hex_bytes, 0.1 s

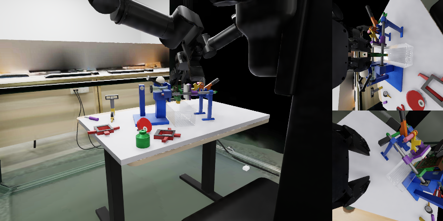R 146 246 1177, -4 90 -44, -89 16 42, 76. L 58 133 967, -17 71 68, -97 1 -26, 18. Camera 313, 0 26 96, 100 0 0

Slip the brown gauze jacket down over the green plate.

80080080080080080013F81B7FF81E800800800FFF
